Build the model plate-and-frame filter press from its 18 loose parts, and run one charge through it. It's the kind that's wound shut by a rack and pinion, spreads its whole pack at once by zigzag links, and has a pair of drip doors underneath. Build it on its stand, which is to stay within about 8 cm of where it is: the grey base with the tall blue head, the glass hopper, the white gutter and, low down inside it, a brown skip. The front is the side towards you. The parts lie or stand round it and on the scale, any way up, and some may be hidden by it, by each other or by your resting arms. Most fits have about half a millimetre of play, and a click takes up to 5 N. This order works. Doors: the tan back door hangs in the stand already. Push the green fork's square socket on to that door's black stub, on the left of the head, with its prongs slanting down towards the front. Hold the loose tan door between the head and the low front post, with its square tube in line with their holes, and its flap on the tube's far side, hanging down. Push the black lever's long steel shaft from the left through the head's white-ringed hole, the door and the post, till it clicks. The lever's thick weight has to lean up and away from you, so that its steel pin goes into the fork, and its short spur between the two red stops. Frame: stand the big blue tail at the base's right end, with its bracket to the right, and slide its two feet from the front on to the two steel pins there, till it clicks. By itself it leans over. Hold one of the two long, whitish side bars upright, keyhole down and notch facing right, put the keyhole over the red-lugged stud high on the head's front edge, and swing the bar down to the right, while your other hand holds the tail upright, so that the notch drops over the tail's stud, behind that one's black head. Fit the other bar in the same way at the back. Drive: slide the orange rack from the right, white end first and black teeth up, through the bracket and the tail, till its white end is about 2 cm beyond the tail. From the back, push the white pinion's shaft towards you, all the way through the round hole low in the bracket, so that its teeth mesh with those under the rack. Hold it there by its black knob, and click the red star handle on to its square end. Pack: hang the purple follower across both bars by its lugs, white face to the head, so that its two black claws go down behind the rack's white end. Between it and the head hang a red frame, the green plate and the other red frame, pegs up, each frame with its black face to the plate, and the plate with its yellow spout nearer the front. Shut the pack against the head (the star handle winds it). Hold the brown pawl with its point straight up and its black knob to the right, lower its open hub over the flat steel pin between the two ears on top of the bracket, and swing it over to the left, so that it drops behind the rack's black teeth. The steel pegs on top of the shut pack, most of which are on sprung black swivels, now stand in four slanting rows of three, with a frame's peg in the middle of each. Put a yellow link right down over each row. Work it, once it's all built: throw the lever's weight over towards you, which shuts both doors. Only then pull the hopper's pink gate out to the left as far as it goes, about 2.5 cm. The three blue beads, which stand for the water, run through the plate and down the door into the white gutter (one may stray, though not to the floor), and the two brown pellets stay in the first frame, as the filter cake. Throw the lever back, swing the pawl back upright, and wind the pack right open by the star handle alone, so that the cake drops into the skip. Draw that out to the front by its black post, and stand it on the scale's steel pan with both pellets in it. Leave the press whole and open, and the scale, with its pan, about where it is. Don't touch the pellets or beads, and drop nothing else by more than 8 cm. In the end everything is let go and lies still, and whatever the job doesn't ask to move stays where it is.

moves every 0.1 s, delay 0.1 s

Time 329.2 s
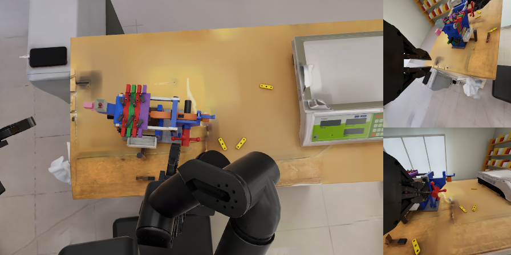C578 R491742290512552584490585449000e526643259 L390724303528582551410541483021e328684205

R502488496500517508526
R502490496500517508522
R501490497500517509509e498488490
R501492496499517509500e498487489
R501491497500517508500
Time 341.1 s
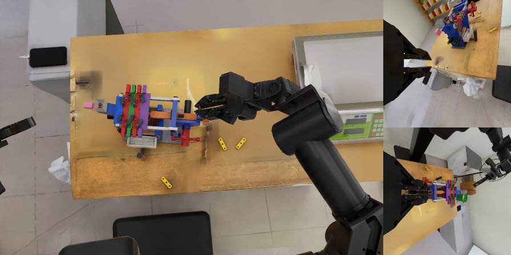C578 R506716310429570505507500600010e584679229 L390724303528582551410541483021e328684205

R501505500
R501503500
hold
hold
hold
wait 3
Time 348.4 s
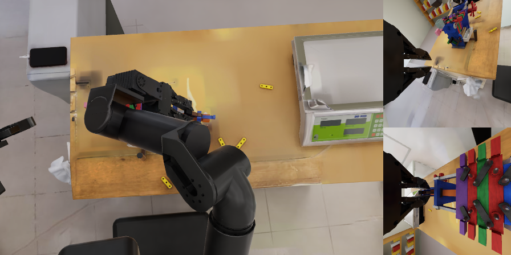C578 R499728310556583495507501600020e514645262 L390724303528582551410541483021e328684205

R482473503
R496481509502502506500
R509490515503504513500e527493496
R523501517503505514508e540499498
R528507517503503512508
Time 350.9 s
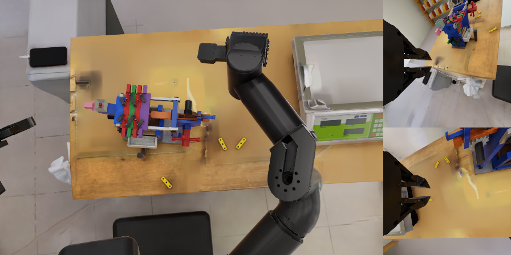C578 R546745339518598498517499598027e554664260 L390724303528582551410541483021e328684205

R530522511
R522516507
R522517507
R523519509
R523520508
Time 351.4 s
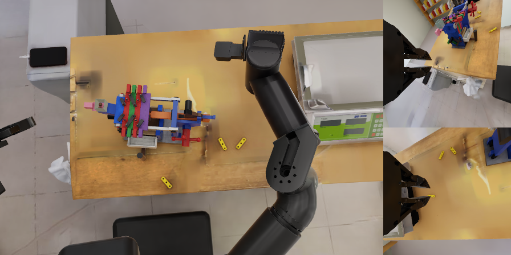C578 R557753344517598497517500598027e554671262 L390724303528582551410541483021e328684205

R518516506
R513512505
R508512502
R505512501
R504511500
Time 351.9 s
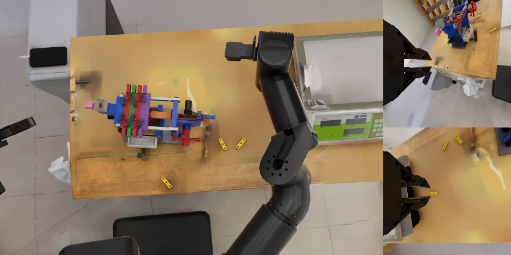C578 R564760346517598497518500598027e553677264 L390724303528582551410541483021e328684205

R503508500
R502507501
R502507501
R502508500
R502507500
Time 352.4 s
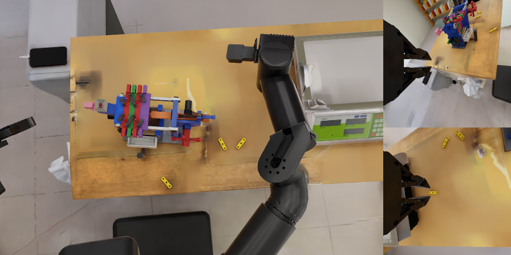C578 R566763347518598497518500598027e553679265 L390724303528582551410541483021e328684205

R501505500
R500503500
hold
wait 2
R501509501
R502515502
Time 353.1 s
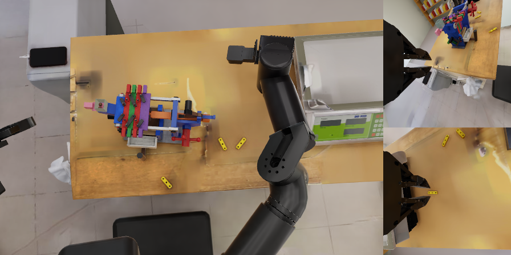C578 R566765347517598497518500598027e552680265 L390724303528582551410541483021e328684205

R502516501
R502513500
R502510500
R502509499
R501507500
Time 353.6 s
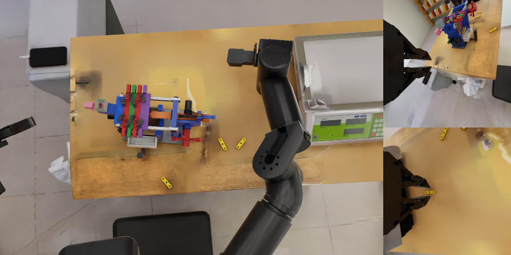C578 R567771347518598497518500598027e551684266 L390724303528582551410541483021e328684205

R501507500
R501504500
R501504499
R501505500
R501506499
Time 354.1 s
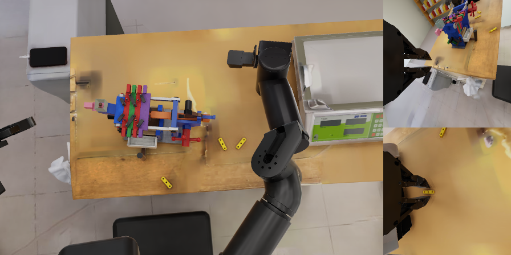C578 R567774347518598497518500598027e551686266 L390724303528582551410541483021e328684205

R501503500500500500473
R501500500500500500473
R501500500500500500481
R500500500500500500489
R500500500500500500489
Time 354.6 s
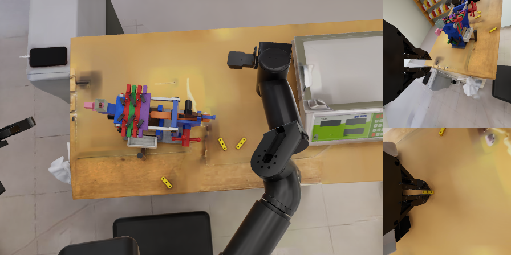C578 R568775347518598497518500598012e551686266 L390724303528582551410541483021e328684205

R500500500500500500489
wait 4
R501488500
R501475500
R499463500501493501490
R496459499501485501490
R480458495500482501490
R464460492500483501490
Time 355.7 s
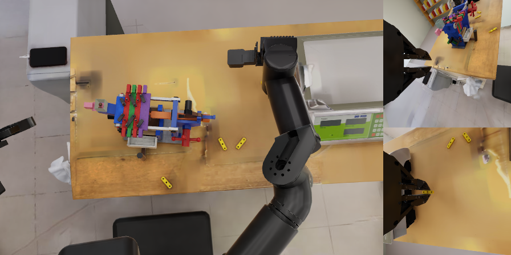C578 R565761346517599499504500600012e555678263 L390724303528582551410541483021e328684205

R453463490500484501490
R453465489501485501490e509484488
R460471491501487501490e507490492
R464478493500490502490
R469481493500492500490
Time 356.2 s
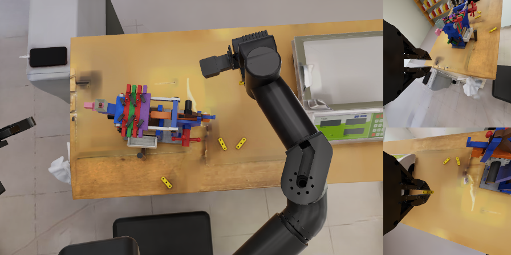C578 R544746341514599503478500598012e559668258 L390724303528582551410541483021e328684205

R478486495500494500490
R477486495500494500490
R473485494500493500490
R466482493501491500490
R478487495501494500490
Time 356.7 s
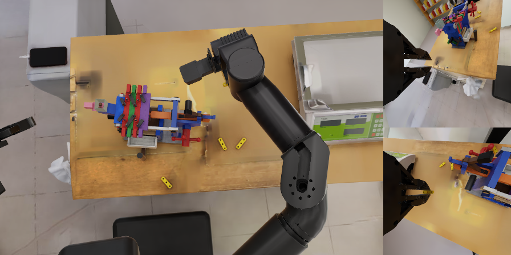C578 R530739338514599505466500594012e557664257 L390724303528582551410541483021e328684205

R478488495500495500490
R473486494500494500490
R466483493500491500490
R477488495500494500490
R477489495501495500490
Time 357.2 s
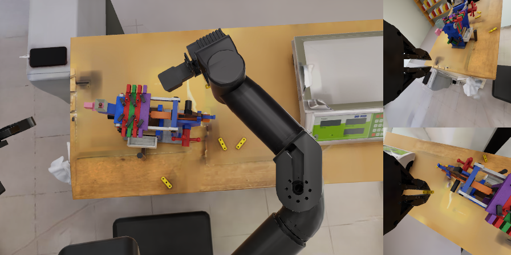C578 R517732335513599506456500590012e554660258 L390724303528582551410541483021e328684205

R472487493500494500490
R466484492500491499490
R477489496501494499490
R477490495501494500490
R472488494500494500490
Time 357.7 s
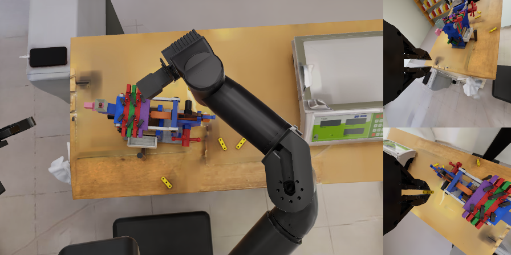C578 R504727332512599508446500584012e549657259 L390724303528582551410541483021e328684205

R465486493500492500490
R477490495500494500490
R478491495501494500490
R472489494501494499490
R464487493500492499490
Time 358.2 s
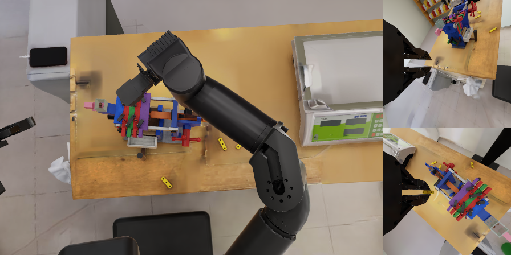C578 R490722329511599510437499578012e544654261 L390724303528582551410541483021e328684205

R476491495500494500490
R477493496501494500490
R471492494500493499490
R463490493500492499490
R476494496500495500490
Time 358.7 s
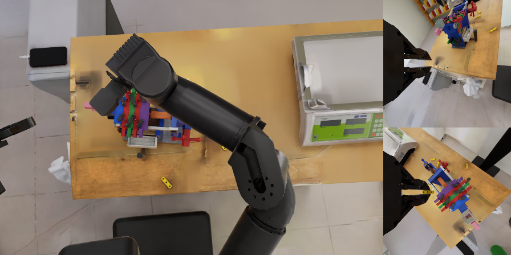C578 R475717325511599512428500569012e535652263 L390724303528582551410541483021e328684205

R476497495500494500490
R473498495501493499490
R470498494501492499490
R476498496500494500490
R486499498500497500490
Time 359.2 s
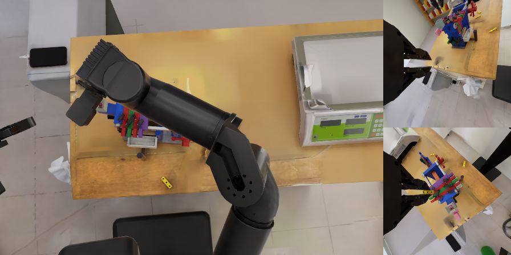C578 R462716323510599514420500561012e526651264 L390724303528582551410541483021e328684205

R490504499500497500490
R492507499e492498500
R492508499500498499490e492498500
R495506501501498499490
R497503501
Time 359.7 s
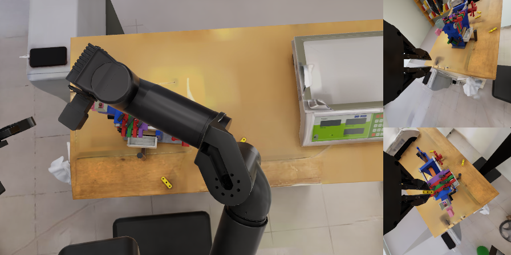C578 R456718322509599514418500557012e522651265 L390724303528582551410541483021e328684205

R500505500
R501506500
R502507501
R502507501
R502506501
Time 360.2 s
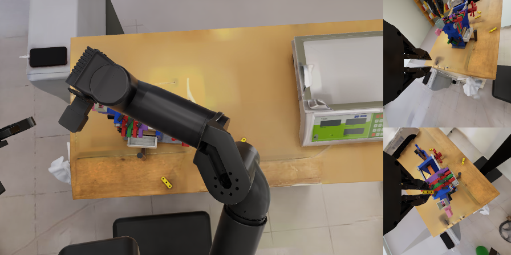C578 R455720321509598515417499556012e522651265 L390724303528582551410541483021e328684205

R502504501
R502502502
R502501502
R502500501
R501500501
R501500501
R501500502
R501500501
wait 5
R501502501
R501504502
R501505501
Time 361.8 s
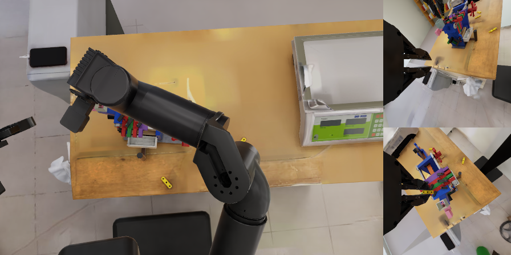C578 R456722322509598515417499556012e522652266 L390724303528582551410541483021e328684205

R501506501
R501504500
R501502500
hold
hold
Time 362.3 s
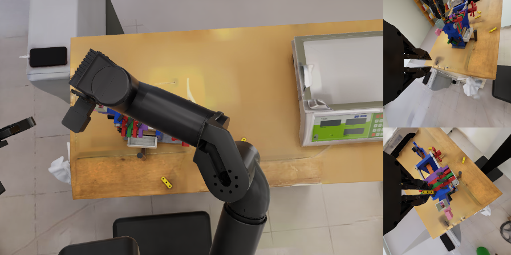C578 R456723322509598515417499556012e522652266 L390724303528582551410541483021e328684205

R500501500
R500502500
R500504500
R500505500
R500506500
R500505500
R500504499
hold
